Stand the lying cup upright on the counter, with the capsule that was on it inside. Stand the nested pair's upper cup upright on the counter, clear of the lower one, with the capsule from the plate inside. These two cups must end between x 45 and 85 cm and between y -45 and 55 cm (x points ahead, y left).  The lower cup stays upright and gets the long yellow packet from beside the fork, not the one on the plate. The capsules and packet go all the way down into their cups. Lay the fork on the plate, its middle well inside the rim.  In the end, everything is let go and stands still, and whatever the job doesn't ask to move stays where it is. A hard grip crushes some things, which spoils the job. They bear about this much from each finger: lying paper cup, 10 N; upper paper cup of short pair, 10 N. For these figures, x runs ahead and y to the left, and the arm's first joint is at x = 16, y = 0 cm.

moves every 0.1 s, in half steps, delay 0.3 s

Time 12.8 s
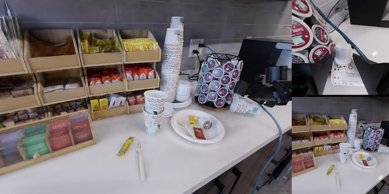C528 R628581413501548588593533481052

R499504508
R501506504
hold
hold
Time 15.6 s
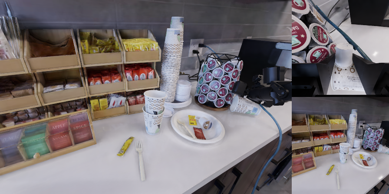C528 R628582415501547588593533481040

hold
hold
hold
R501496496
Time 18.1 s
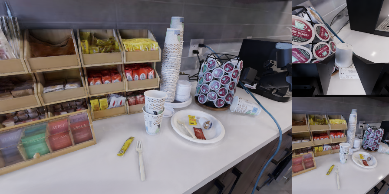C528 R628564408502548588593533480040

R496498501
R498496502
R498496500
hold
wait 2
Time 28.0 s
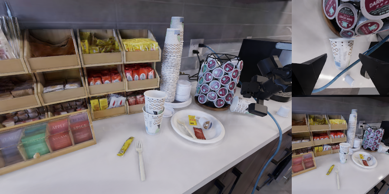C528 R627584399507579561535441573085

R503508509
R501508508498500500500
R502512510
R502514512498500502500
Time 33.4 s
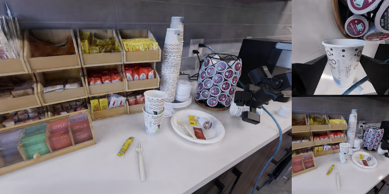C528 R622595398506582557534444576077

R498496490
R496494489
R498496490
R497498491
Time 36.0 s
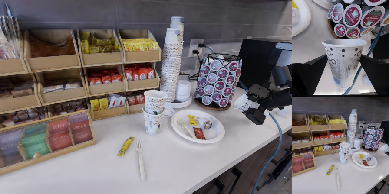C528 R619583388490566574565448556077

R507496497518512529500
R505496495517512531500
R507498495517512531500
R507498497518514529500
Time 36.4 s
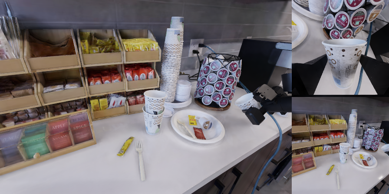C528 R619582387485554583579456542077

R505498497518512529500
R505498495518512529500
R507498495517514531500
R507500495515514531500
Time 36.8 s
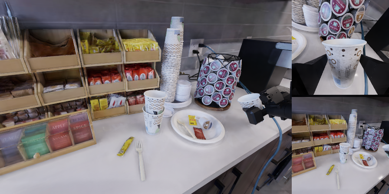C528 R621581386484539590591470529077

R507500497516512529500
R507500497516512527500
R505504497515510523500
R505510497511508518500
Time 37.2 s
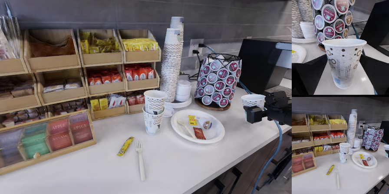C528 R622581386486525596598487518077

R503516496506504511500
R503520496501502506500
R501518494
R499516494
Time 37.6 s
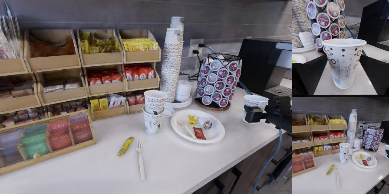C528 R623581385490514598599500510077

R501510492
R502506488
R502506488
R502506490
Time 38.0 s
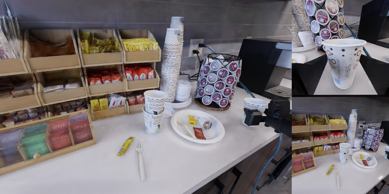C528 R623584384490513599599502510077

R501506494500500500509
R500504498500500500509
R500502498498500500506
R500500500
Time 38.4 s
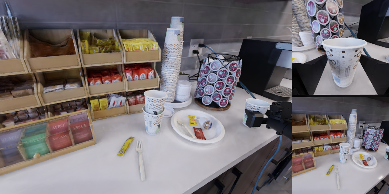C528 R623585383490513599600502510078

hold
hold
R499498494
R502494488
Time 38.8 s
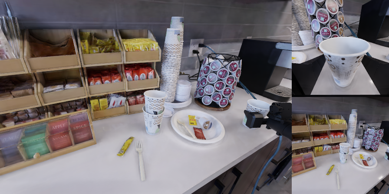C528 R623586382490514599600502510086

R501494480
R501494478
R502494474
R502492474
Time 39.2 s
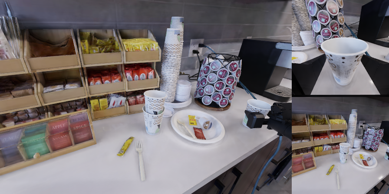C528 R623585381490513599599502510086

R502490474
R502490474
R504488476
R501486480
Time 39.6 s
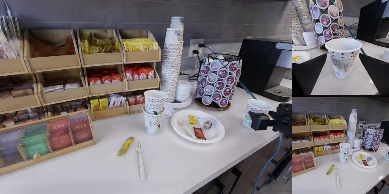C528 R624583376490513599599502510086

R500482486500500500495
R502478490500500500495
R501474496500500500495
R500474498500500500495
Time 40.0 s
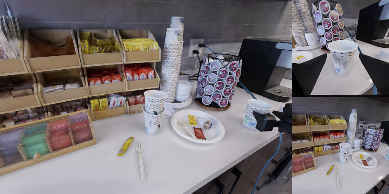C528 R624580372490513599599502510084

R500482500500500500495
R500482500500500500495
R500476500498500500495
R500482500500500500495
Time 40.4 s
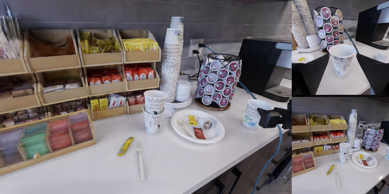C528 R624575371490513599600502510073

R500486498500500500495
R500478498500500500495
R500478500500500500496
R500482500500500500495
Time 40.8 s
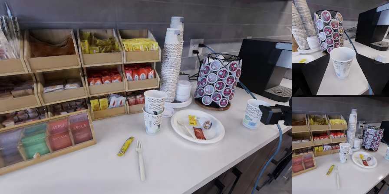C528 R624571371490513599600502510063

R500488500
R500496500500500500505
hold
hold
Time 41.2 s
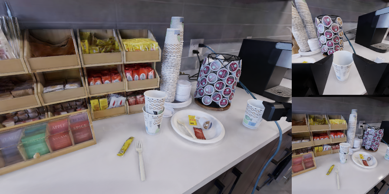C528 R624568371490513599600502510054

hold
hold
R497498508
R486486528498498500500
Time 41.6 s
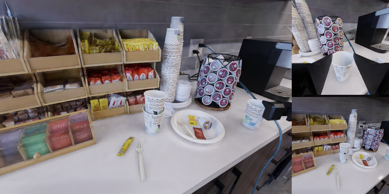C528 R624567371490512599600502510056

R469474556496496499500
R453470580496494499500
R439472592498494498500
R433478593498494498500
R432486585496494497500
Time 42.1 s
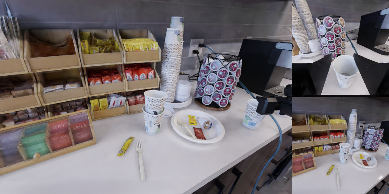C528 R620564379488515598599501512056

R441492568
R461498543
R485500518
R497500506
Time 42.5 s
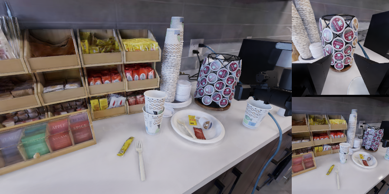C528 R607561396484517597599500516056

hold
hold
hold
hold
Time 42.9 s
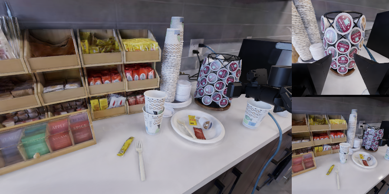C528 R603561400484517597599500517056

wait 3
R501500504500500500495
R503500509500502500495
R502500512500504500492
R502500514500506500492
R503500517500508500495
R503500517500508500492
R503500517500506500492
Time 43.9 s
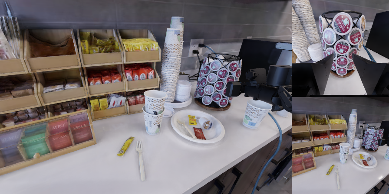C528 R604561402486517597599500515043

R500500514500504500492
R502500512500502500492
R505502509500500500492
R507502507500496500493
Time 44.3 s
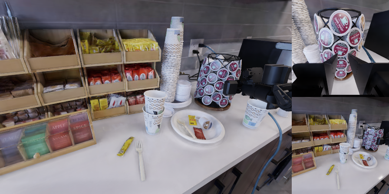C528 R604562405490517598600500510029

R509502505500494500492
R515498506500492500494
R517498507500490498495
R517498507500490498495
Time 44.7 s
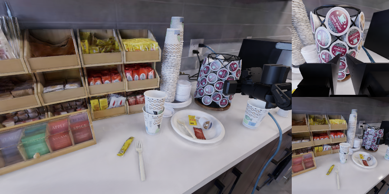C528 R606562407490517598599500510010

R516498504500490498500
R515498506500490500500
R517498507500490500496
R513500508500490500500
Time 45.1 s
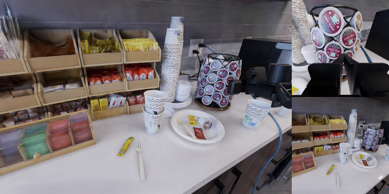C528 R609562408484518597599500516001

R513500508500490498500
R509500505500492498500
R507498505502494500500
R509500505500494500506
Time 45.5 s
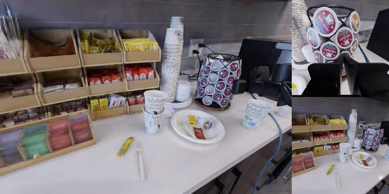C528 R612562409477518596597500523000

R509500507500494500500
R509498507500494500500
R505500505500494498500
R505500505500494498500
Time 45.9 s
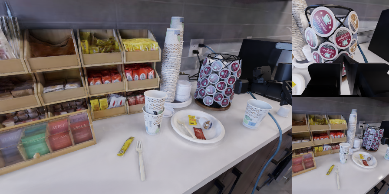C528 R614562411473517595596500527000

R503500505
R505500505500496500500
R505500505500496500500
R505500505500494500500
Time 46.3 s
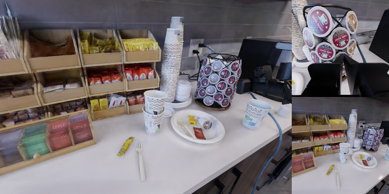C528 R616562412470518594595500531000

R505500505
R503500505500496500500
R503500505500494500500
R505500505
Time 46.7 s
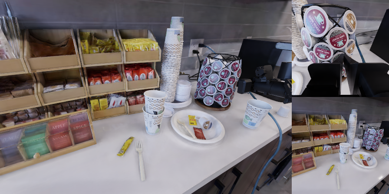C528 R617562413467518593594500533000

R505500505500496498500
R503498505502494498500
R501498504
hold
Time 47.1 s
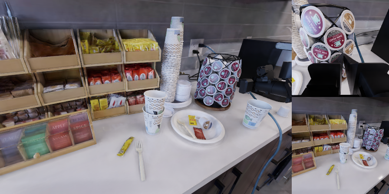C528 R618562414465518592593500536000

hold
hold
hold
R501496494500502500500
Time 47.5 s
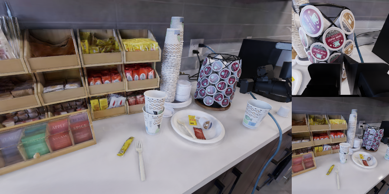C528 R618562415462517591592500538000

R502492490
R497494483498504500500
R491496480498506502500
R485500479500508502500
R483502481500508502500
R478500482500508500500
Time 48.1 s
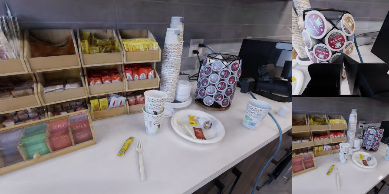C528 R618561412464517592593499536000

R476502482500508500500
R476502486500508500500
R476502488500506502500
R475502490500506502500
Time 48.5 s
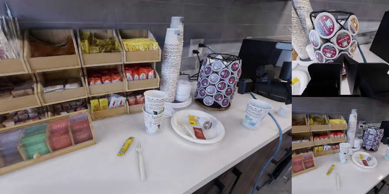C528 R614560409469517594595499531000

R475502492498506500500
R478502499498506500500
R484500501
R491502507
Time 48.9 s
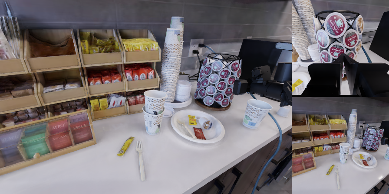C528 R609561406474517595596500527000

R495502509
R501502508
R503502507
R507500507500498500500
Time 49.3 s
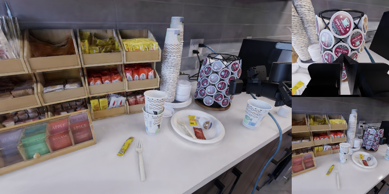C528 R606561407476518595597499525000

R509500507500496500500
R515502506500494500500
R517502507500494500500
R517502507500494500500
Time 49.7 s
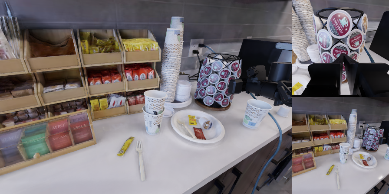C528 R607561408475518595597500525000

R515500508500494498500
R507500505
R509502505500496500500
R509502505
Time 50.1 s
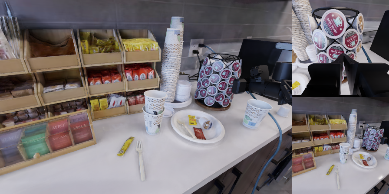C528 R610561410472518594596500529000

R511500506500496500500
R507500505
R507500505500496500500
R509500505
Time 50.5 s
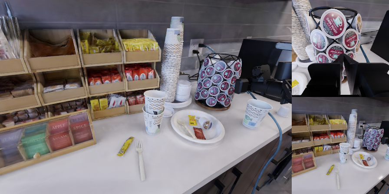C528 R613561411469517594595500531000

R507500505500496500500
R505500505
R505502505500496500500
R507502507
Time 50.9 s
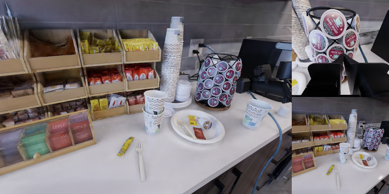C528 R614561412467517593594500533000

R505500505
R503498505500496498500
R505500505
R505502505
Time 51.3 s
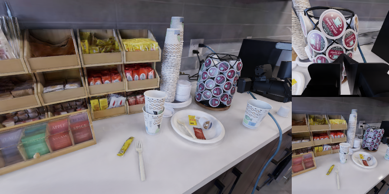C528 R615561413466517592594500535000

R505500505500496500500
R505500507
R501500504
hold
